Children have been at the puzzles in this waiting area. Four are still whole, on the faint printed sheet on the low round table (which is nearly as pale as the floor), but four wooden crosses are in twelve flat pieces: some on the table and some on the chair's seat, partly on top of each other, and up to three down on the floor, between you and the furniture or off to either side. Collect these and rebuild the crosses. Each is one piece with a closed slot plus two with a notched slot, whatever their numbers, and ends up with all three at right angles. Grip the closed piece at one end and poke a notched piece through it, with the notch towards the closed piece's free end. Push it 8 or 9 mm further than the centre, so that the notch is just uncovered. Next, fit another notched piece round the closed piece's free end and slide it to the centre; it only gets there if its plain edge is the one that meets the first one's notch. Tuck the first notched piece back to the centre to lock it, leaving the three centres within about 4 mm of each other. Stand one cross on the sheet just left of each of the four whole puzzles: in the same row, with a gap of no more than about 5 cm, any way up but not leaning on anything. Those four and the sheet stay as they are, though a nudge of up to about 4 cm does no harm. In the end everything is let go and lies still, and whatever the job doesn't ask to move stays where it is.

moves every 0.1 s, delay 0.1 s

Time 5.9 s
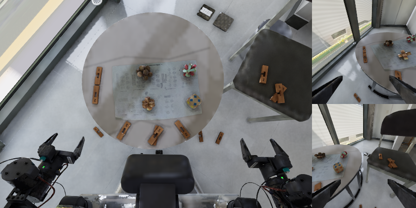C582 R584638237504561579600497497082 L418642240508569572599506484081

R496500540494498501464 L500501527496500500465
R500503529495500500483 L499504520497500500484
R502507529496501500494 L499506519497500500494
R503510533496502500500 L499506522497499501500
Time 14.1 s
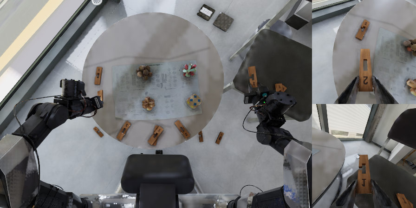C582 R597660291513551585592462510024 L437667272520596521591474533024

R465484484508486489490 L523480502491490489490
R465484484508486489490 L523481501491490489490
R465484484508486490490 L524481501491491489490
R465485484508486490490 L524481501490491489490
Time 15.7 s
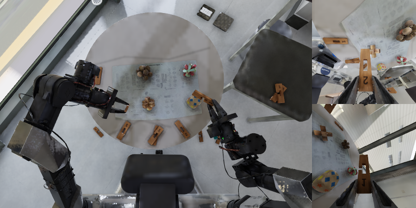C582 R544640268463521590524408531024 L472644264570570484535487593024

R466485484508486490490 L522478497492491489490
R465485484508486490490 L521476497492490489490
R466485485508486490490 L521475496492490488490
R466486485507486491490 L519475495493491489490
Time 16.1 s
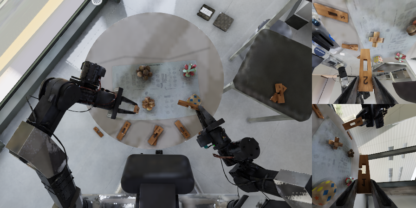C582 R530637262449520584501403524024 L481639262581556483519502598024

R479489491504492495490 L511479496498494492490
R482491493504493496490 L510480497499495493490
R481492493505492495490 L510481498497494493490
R480493493504492495490 L511481498497495493490
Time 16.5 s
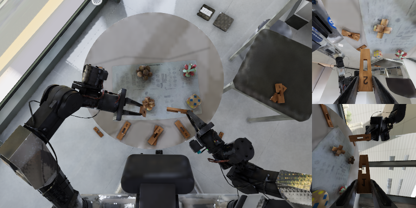C582 R522634259441520579490402517024 L486635261587548485511511599024

R485495495503494496490 L508484498499496494490
R487497498502497498490 L504487500502498496490
R489499499 L500489500503499498490
R489501499500498499490 L499490502503499498490
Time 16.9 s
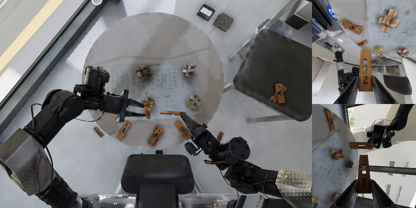C582 R517633258438520576485402514024 L488633260589544486509514599024

R490500499 L499490502503499498490
R492499500 L499491502503499498490
R492500500501499499490 L499491502503499499490
R492501500 L499493501
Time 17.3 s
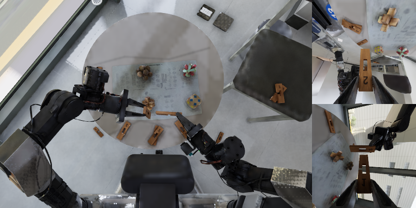C582 R514633257437521575483402513024 L488632260589543487508513599024

R495499500 L500496501
R497500499
hold
hold
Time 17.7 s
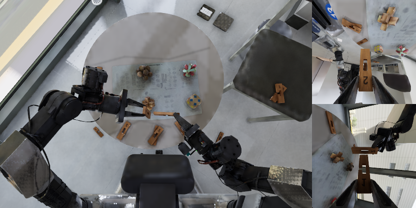C582 R512633257437521575483402513024 L488631260589543487508512599024

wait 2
R497499501500500502490
R494499501499499503490
R493501500498499503490
R493501501
R493502501
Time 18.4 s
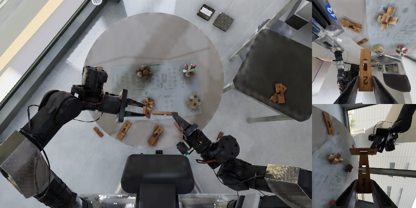C582 R511633258436520574485402514024 L488631260589543487508512599024

R495501501
R497501500
R498500500
R498499500
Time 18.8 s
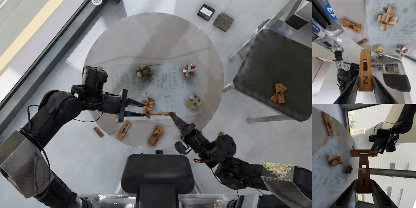C582 R509634258436520574486402514024 L488631260589543487508512599024

hold
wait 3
R499500501
R498500501
R497501501
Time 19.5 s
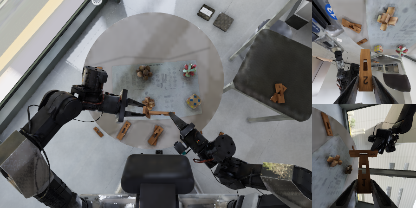C582 R509634258436520574486402514024 L488631260589543487508512599024

R497501501
R497501501
R498500500
hold
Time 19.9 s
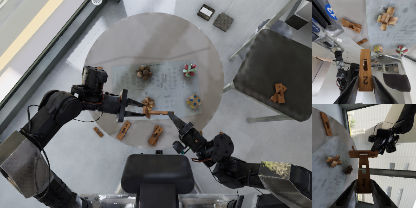C582 R508634258436520574486402514024 L488631260589543487508512599024

R499500500
R498500500
hold
R497500500
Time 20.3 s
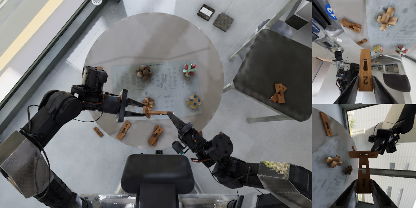C582 R507634258436520574486402514024 L488631260589544487508512599024

R496500500
R497500500
R498500500
hold
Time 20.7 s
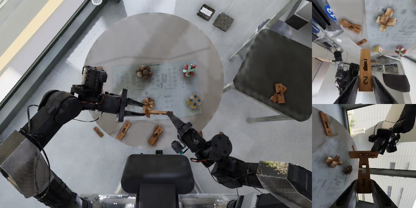C582 R507634259436520574486402515024 L488631260589544488508512599024

R498500500
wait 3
R503499500
R507499500
R509499500
R510499500
R510499500
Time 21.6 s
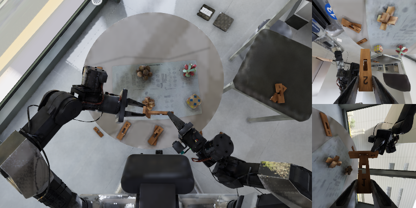C582 R508634258435519573486402514024 L489631260589543487509512599024

R510499500 L498502501
R506499500 L498501502
R502499500 L498501502
R499500500
